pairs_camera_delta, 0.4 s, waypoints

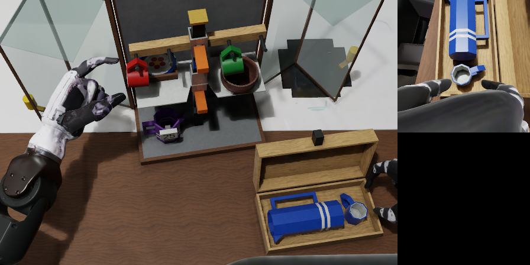R 297 114 829, -58 49 64, -15 -84 51, 39, tips -26 87 164, -28 148 171, -36 102 114, -47 103 106, -63 105 95. L -128 -79 753, 92 -31 -24, -21 -91 35, 54, tips 15 98 155, 12 171 153, 27 113 100, 43 111 100, 65 111 101. Camera 858, 0 -46 -89

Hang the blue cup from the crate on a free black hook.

R: position x=+8 y=+9 z=+6 rotation rx=-3.1 ry=-1.5 rz=+3.5 grip=+7 index index_x=+0 index_y=+0 index_z=+0 | L: position x=+0 y=+0 z=+0 rotation rx=+0.0 ry=+0.0 rz=+0.0 grip=+4 thumb thumb_x=+0 thumb_y=+0 thumb_z=+0 index index_x=+0 index_y=-1 index_z=+0 middle middle_x=+0 middle_y=+0 middle_z=+0
